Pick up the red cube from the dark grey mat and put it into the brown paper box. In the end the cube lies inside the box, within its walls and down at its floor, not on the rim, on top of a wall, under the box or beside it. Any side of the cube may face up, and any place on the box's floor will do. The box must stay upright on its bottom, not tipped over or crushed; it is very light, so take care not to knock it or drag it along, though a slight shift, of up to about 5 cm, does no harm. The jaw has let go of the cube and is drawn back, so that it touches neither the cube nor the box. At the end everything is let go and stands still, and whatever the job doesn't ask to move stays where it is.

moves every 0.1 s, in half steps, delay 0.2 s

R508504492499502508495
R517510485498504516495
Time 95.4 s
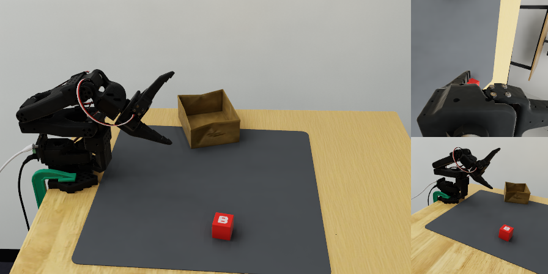C534 R491625439580558485441581502116

R527512472499508523488
R530514463499510528490
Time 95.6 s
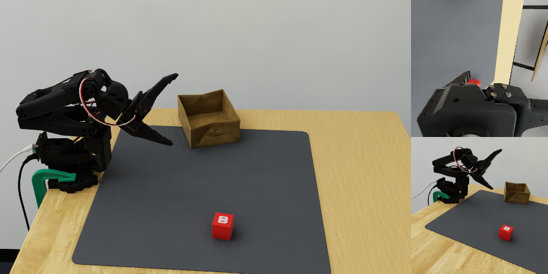C534 R492626439577562486438579503113

R532516455500512530485
R534514449501512529490
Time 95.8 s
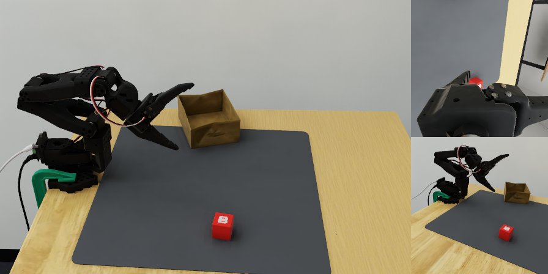C534 R495627436571568483431572506107

R534514445502512531485
R533512440505512530489
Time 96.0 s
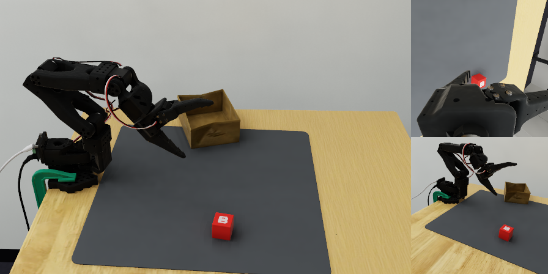C534 R499629431562576480424564509098

R524516441509512532484
R518516445509508532489
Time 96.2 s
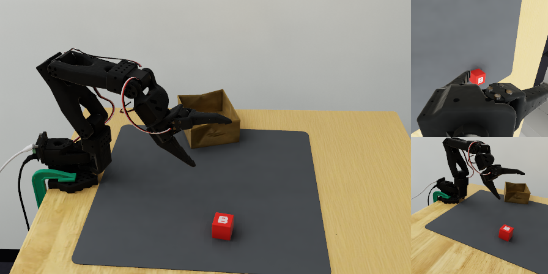C534 R503629425553582479419557514090

R510512465505504519493
R508512471506502518489
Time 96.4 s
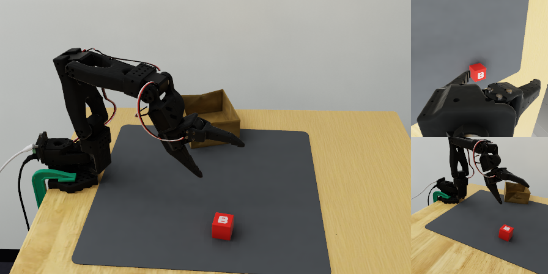C534 R507631418540589480412544520078

R505516467508502523490
R503514471508502518493
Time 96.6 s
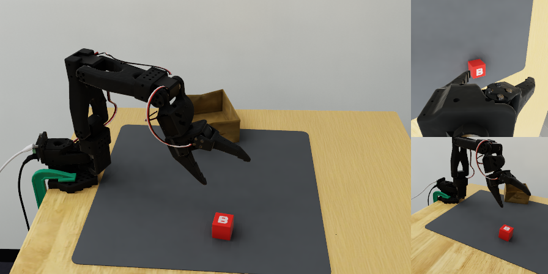C534 R508632415535592481410539522074

R502514479508500516490
R501516483509498519491
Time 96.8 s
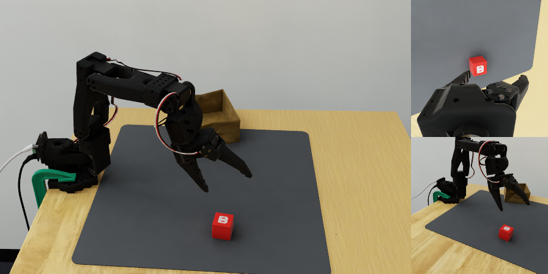C534 R508633413530594483409533524068

R500516485507498516494
R498510488504498510500
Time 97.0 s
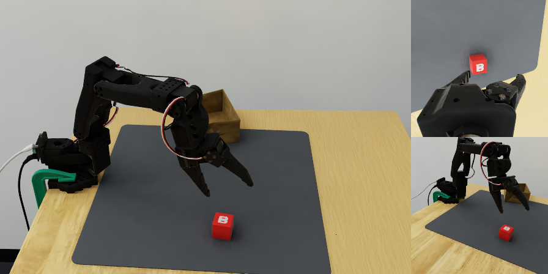C534 R509634411524596485407527525063

R495512491506498511495
R495514491508498512495
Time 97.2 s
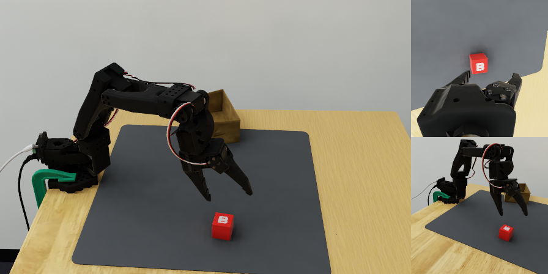C534 R509636410520597488406523525060

R495512491506498511500
R497508497502498505500
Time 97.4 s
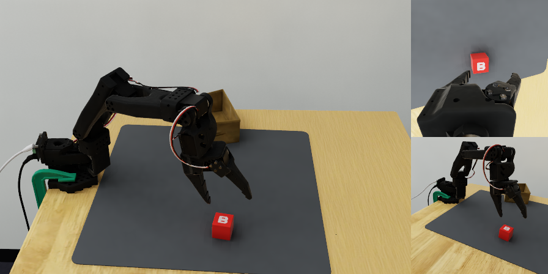C534 R509637409516598490405519525057

R499504502501496503500
hold
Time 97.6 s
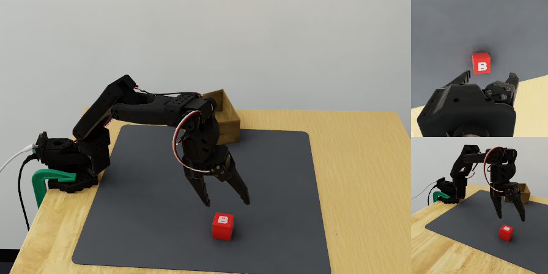C534 R509637409514599491405516525056

R497504501
R497504501
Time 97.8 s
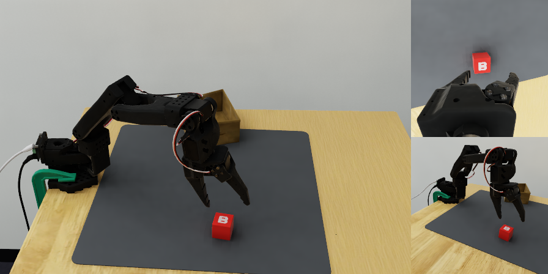C534 R509637408514599491405515525056

R497504501
R498504499
R498504499
R496506500
R496506500
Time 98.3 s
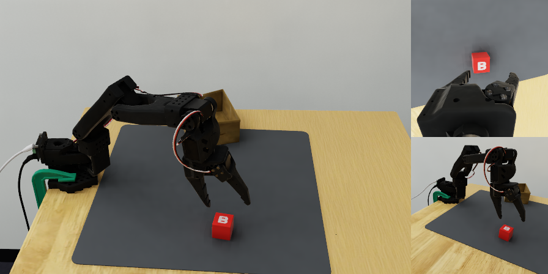C534 R509637408514599491405516525056

R497504501
R497504501
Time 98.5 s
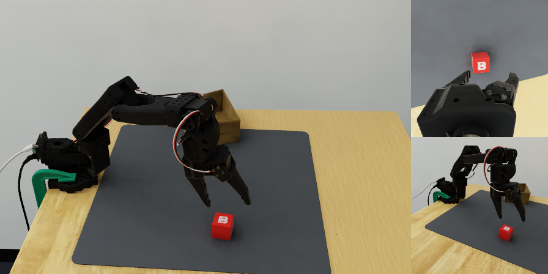C534 R509637408514599491405516525056

R496504500
R496504500
R497504501
hold
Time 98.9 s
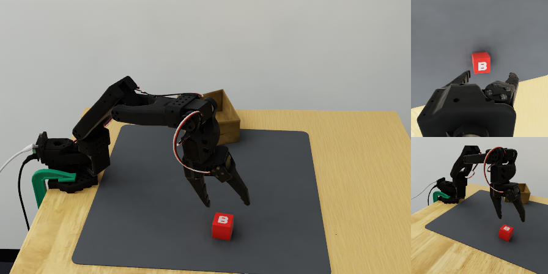C534 R509638408513599492404515525056

hold
hold
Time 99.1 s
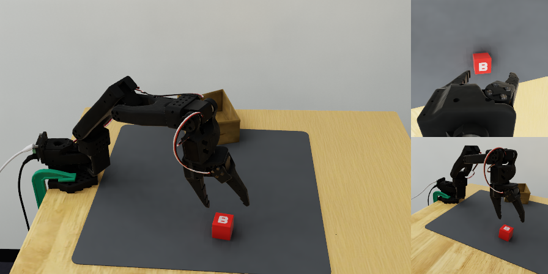C534 R509638409513599492404514525056

hold
hold
hold
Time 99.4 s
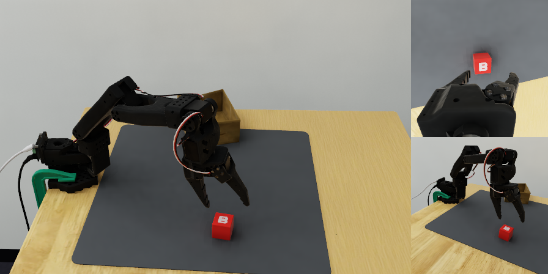C534 R509638409512599492404514525056

hold
hold
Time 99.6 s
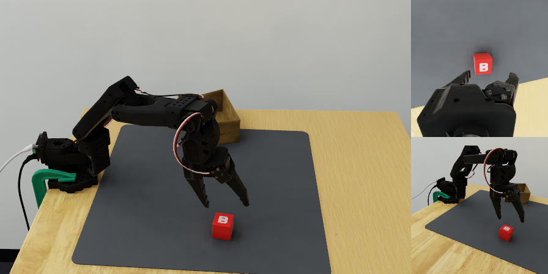C534 R508638409512599492404514525056

hold
R502516494499502497500
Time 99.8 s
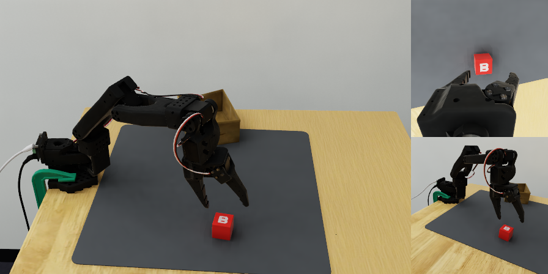C534 R508638409512599492404513524056

R502526490
R501522492
R502516494
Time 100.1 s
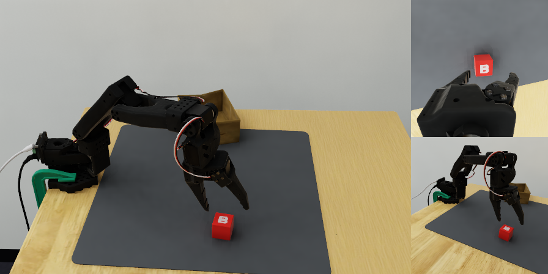C534 R509641409512599492404513524056

R502518496
R502516496
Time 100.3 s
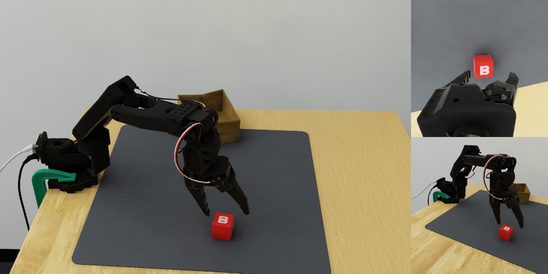C534 R509642408513599492404514524056

R502516496
R502518496
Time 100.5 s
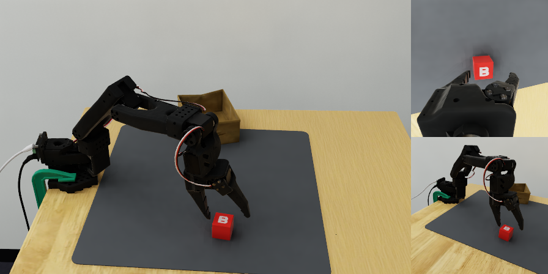C534 R509643408513599491404515524056

R503518499
R504514502
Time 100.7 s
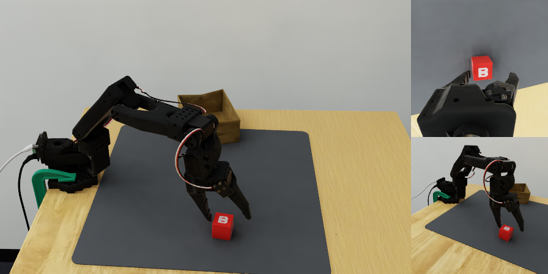C534 R510645408514599491404515524056

R502510501498500499460
R500506500500500500460
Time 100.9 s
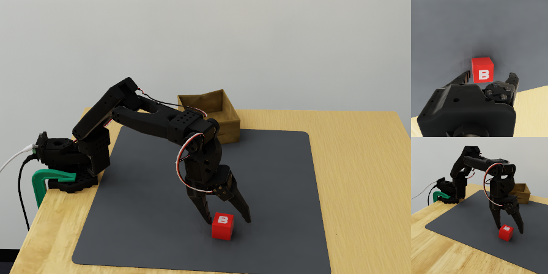C534 R510646407513599491404515524056

R500502500500500500460
R503498499498500499471
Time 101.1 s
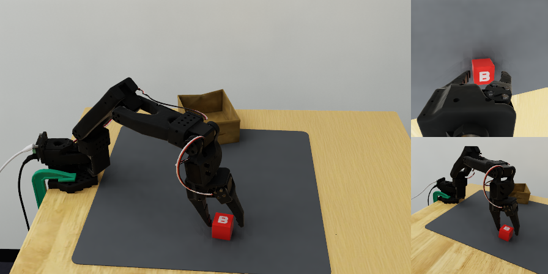C534 R510647408513599492404515524037

R501500498500502500471
R501500498500502500471
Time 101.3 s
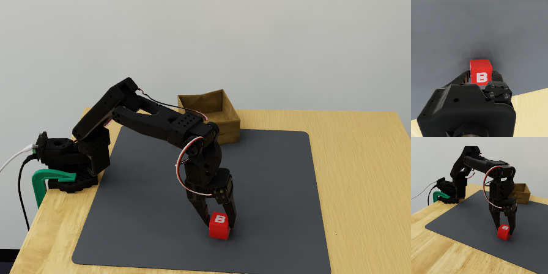C534 R509647408513599492404514524030

hold
hold
hold
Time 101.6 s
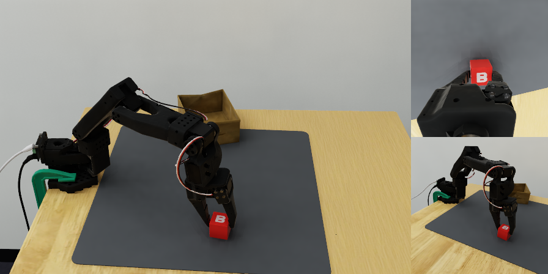C534 R510647408513599491404515524030

hold
R506474511499490497490
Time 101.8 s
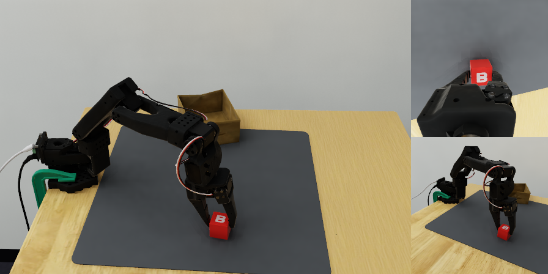C534 R510647408513599491404515524030

R512452524496482498490
R524446547497470497490
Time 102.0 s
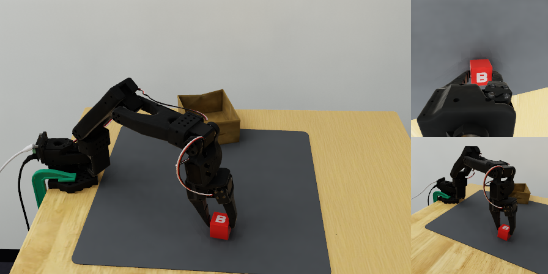C534 R510647408513599492404515524030

R532446563496462494490
R526460567495464496490
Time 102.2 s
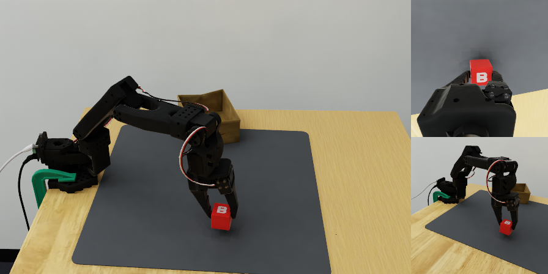C534 R512641412514599492402515514030

R523466564497466492490
R513478547498476495490
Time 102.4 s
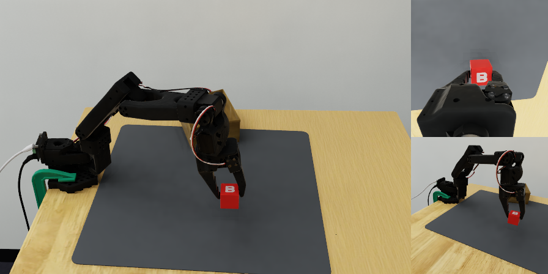C534 R515637419517598493401517500030

R510482550497476497490
R512480561497470497490
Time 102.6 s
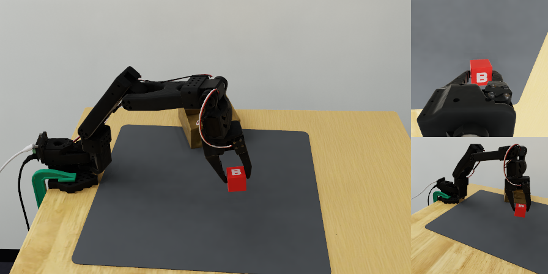C534 R517635424519598493402519492030

R509484551499474497490
R504486549499476497490
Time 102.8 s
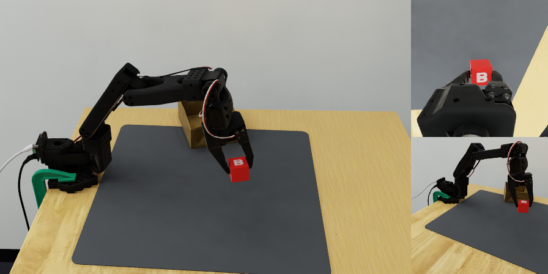C534 R518633431521598495404520480030

R505482562498468495490
R502486553498474495490
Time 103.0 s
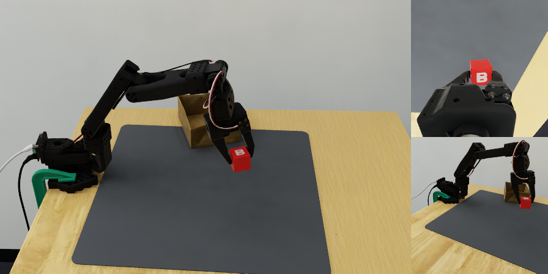C534 R519632435522597496406520473030

R497490549499476497490
R496488563499470497490
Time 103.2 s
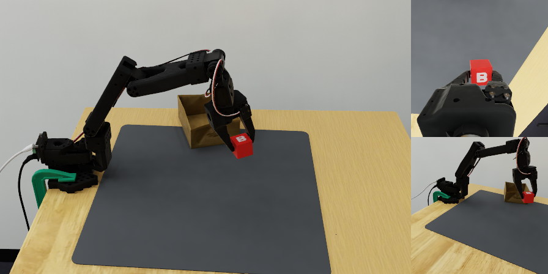C534 R519631441524597498409521465030

R496490550499476497490
R494492547499476497490
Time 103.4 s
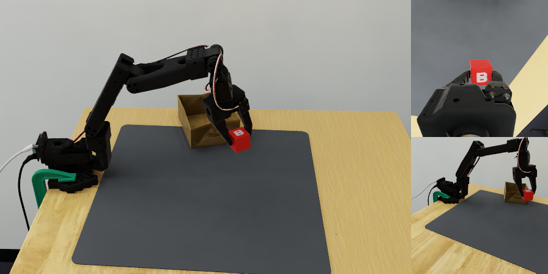C534 R519630446524597500412521457030

R489490563499468497490
R489490552499474497490
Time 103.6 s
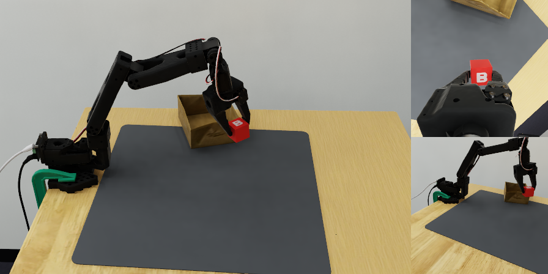C534 R518630451524597501417522449030

R487492547499476497490
R481492561499468497490
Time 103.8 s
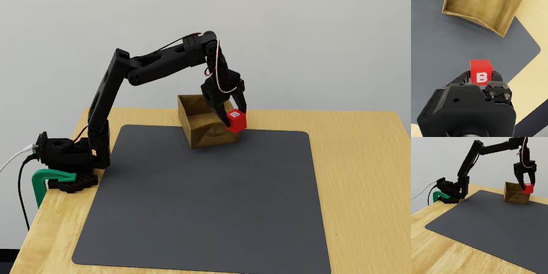C534 R517629458525597504423522440030

R485492548499474497490
R482494543498476499490
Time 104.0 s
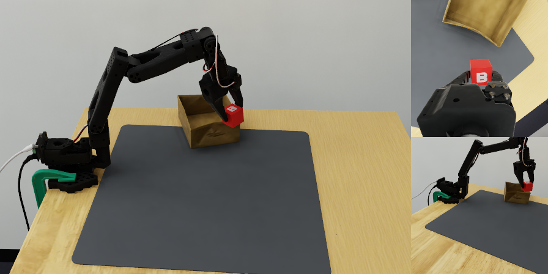C534 R516628463525597506429522434030

R475494555498470499490
R480494544499476497490
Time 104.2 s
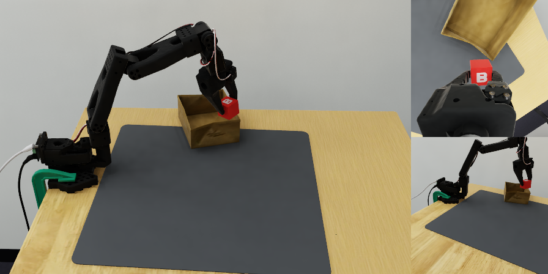C534 R514628468524597507435522427030

R483496532499480497490
R480498533498478499490
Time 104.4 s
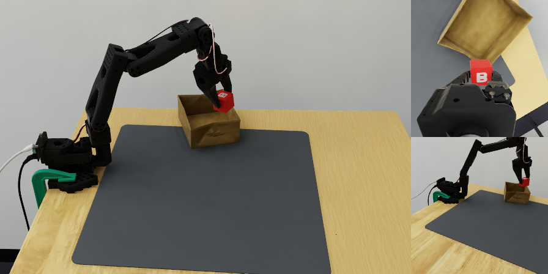C534 R512628473524597510443522421030

R480498533498480499490
R484498524500484500490
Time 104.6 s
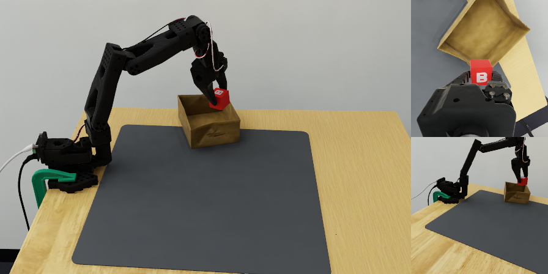C534 R510628477523597510448521417030

R489496515500490500490
R491498511500490500490
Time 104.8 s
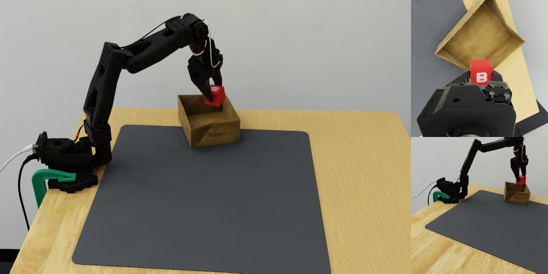C534 R508628480521597512455520413030

R492500514498488499490
R490502513498488499490
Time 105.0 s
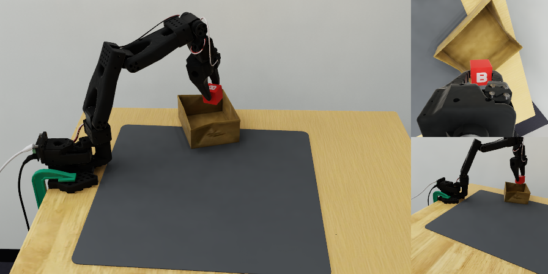C534 R507628481521597512457520412030

R490504513497490501490
R490502513497490501490
